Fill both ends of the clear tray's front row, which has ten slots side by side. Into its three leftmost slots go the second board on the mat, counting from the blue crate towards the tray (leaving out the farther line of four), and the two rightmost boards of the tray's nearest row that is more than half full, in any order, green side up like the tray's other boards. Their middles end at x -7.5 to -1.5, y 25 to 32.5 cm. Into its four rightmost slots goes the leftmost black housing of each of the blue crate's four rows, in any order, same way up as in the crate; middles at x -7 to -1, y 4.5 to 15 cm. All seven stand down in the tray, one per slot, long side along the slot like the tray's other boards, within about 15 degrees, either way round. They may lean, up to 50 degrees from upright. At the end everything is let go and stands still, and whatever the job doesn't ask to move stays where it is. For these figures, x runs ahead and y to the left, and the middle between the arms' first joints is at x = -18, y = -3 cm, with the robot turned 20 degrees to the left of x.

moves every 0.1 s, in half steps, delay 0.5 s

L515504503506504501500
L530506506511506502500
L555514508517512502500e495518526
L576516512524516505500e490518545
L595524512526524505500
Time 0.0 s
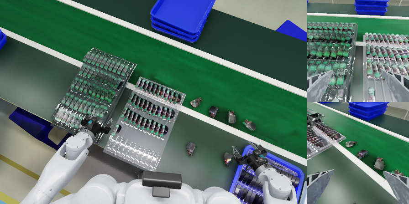C570 R613763296476556579595499530082e603698177 L441769331527561575594499467083e395703216

L611526510528532508500
L612532504523538513500
L613532503520544516500
L612526506514548517500
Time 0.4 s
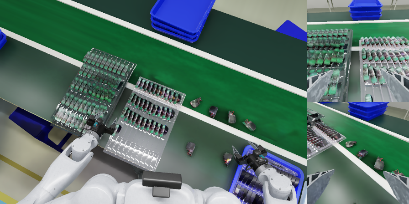C570 R613763296476556579595499530082e603698177 L449770333530553579592505462083e394704221

L604520506505546515500
L588518501497550521500
L579520495491552525500
L566512493486552528500
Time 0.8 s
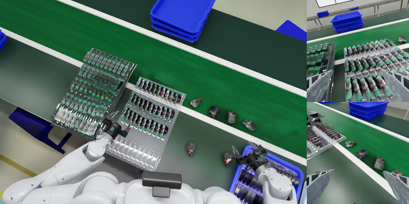C570 R613763296476556579595499530082e603698177 L470776334546542579580520443083e392708238

L559514487478552531500
L555510488479552533500
L557510489478552531500
L557510489478552530500
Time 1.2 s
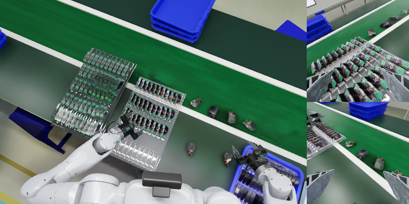C570 R613763296476556579595499530082e603698177 L491784331565551556549529417083e397723244

L557514489478550530500
L556530492484536522500
L556544492491524514500
L538548487494514510500
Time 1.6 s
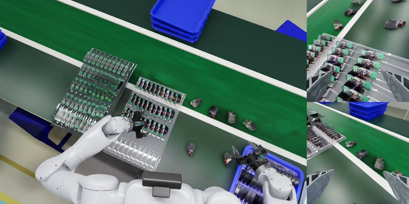C570 R613763296476556579595499530082e603698177 L502789325565574518506518402083e406730261

L529538492498506502500
L514520497
L505506497
hold
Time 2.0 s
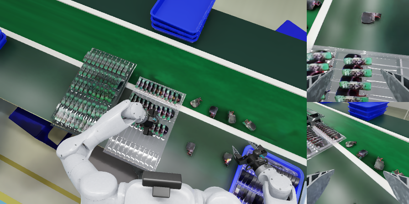C570 R613763296476556579595499530082e603698177 L512795322550586488473502404083e420733280

hold
hold
L503510503499500496500
L507520505498500492500
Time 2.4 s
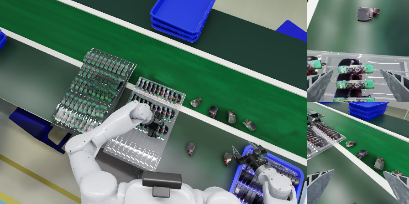C570 R613763296476556579595499530082e603698177 L517801320548587484469500405083e426736283

L509524502497500495500
L510522498
L512518497
L509518496
L509514496
L507514494
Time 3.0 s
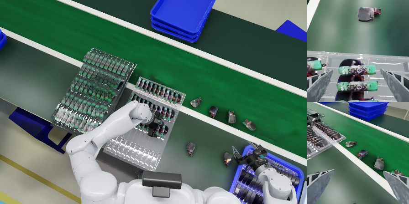C570 R613763296476556579595499530082e603698177 L518803321550585484469500405083e427736283

L503508497
L502504498
hold
hold
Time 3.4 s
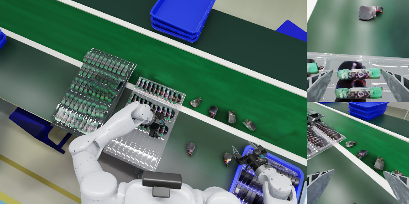C570 R613763296476556579595499530082e603698177 L520807321551585483469500405083e429738283

hold
hold
L500502500500500500478
L500500500500500500478
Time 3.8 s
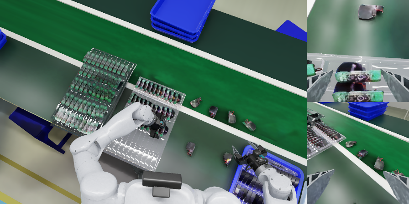C570 R613763296476556579595499530082e603698177 L521808320551585483469500405083e430739283

L500500500502500500485
L500500500502500500485
L500500500500498500485
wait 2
L496484501
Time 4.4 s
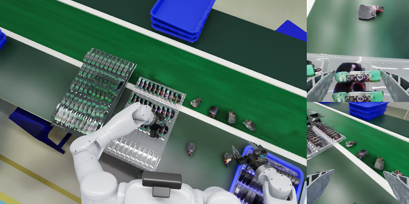C570 R613763296476556579595499530082e603698177 L521808320551585483468500405076e430739283

L495466503
L493434506
L492410508
L477414505
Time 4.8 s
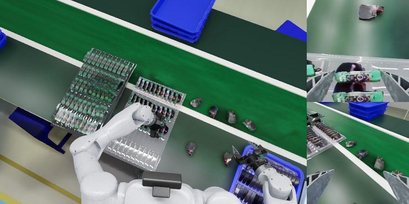C570 R613763296476556579595499530082e603698177 L521808320551585483469500405076e430739283

L461428499
L421458485503500505490
L392480475504500509490
L369496464503500512490
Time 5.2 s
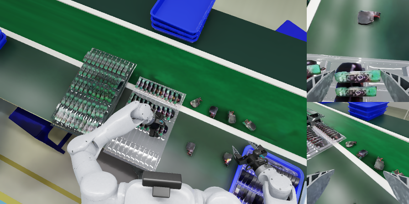C570 R613763296476556579595499530082e603698177 L520800320550585483469499405076e427736283

L360500460503498512490
L354502459503498512490
L353502457503498512490
L353502457503498514490
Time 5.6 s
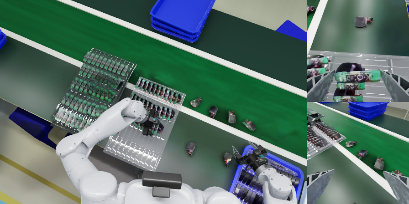C570 R613763296476556579595499530082e603698177 L511788319550585484469501405076e419731282

L353504457503498514490
L362506461501498512490
L370508461501498512490
L406532472500498510490
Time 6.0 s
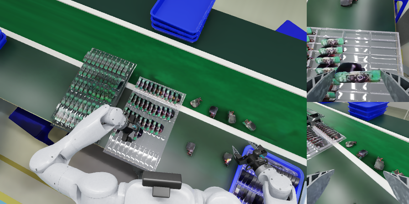C570 R613763296476556579595499530082e603698177 L480788311543589487469501405076e400717266

L433556476498498509490
L470558486
L490550492
L502526498
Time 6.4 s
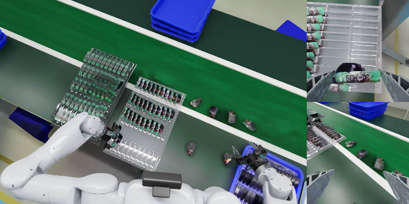C570 R613763296476556579595499530082e603698177 L456788304537592489469501405076e391698253

L502508498
L500500500
hold
hold
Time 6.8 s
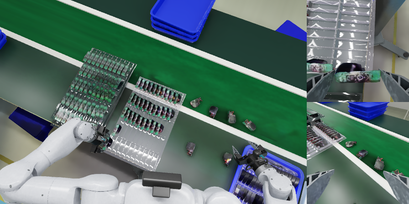C570 R613763296476556579595499530082e603698177 L441798300532594490470500405076e390692250

L500510500
L498520502502500500490
L500524500
L500522498
L502520498
L502518498
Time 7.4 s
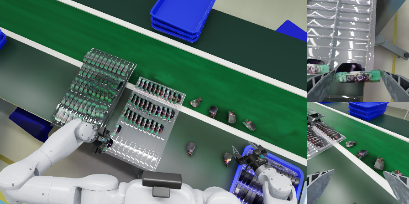C570 R613763296476556579595499530082e603698177 L441801300533594490470500405076e390695251

L502516498
L500516500
L500510500
hold
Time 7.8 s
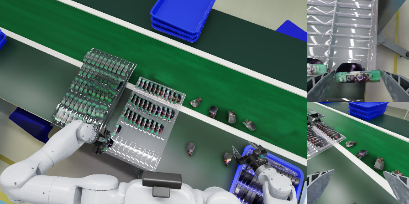C570 R613763296476556579595499530082e603698177 L441805300533594491470501405076e390698251

hold
hold
L498500498500500500514
L498500498500500500508
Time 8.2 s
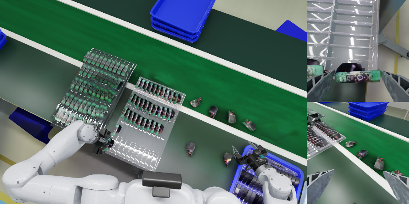C570 R613763296476556579595499530082e603698177 L441808300533594491470501405076e391700252

L500500500500500500506
hold
hold
hold
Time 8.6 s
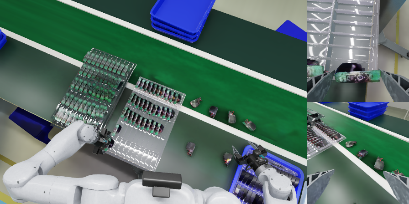C570 R613763296476556579595499530082e603698177 L441808300533594491470501405076e391700252

L496484501
L490470502
L481448506
L475432508
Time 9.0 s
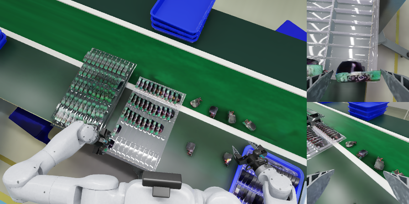C570 R613763296476556579595499530082e603698177 L441808300533594491470501405082e391700252

L491436514502500498500
L510448516
L549470520502498491500
L581484525503494487500
L613494528500496484500
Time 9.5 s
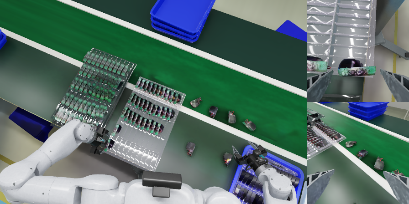C570 R613763296476556579595499530082e603698177 L439803300534594490470501404082e390695251

L631496534502496483500
L638496541502498483500
L638494541499502486500
L638494551498504490500
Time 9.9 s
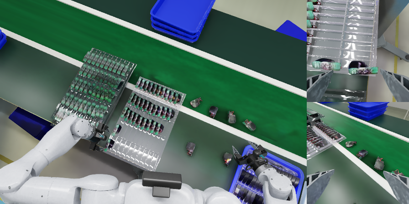C570 R613763296476556579595499530082e603698177 L443792304537593492473503404082e390693251

L639494553496506493500
L635494552495508495500
L628498549495508497500
L608518533498506498500
